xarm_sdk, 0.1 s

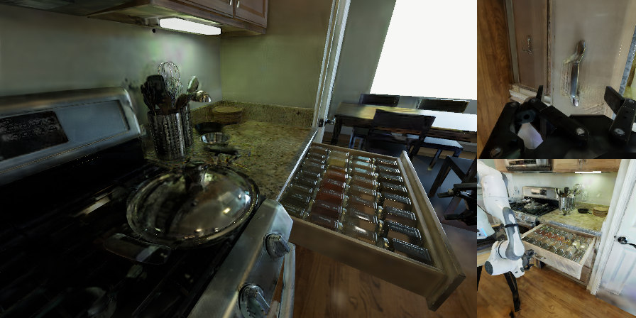R 335 -389 -108, 72 48 -50, 41 29 86, 89. Camera 196 483 358, 79 -42 -46, -47 -88 -1
arm.set_servo_cartesian([335.4, -388.8, -108.0, 120.1, 0.7, 124.0])
arm.set_gripper_position(850)

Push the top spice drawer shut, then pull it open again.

arm.set_servo_cartesian([335.7, -390.6, -110.9, 120.1, 1.0, 123.5])
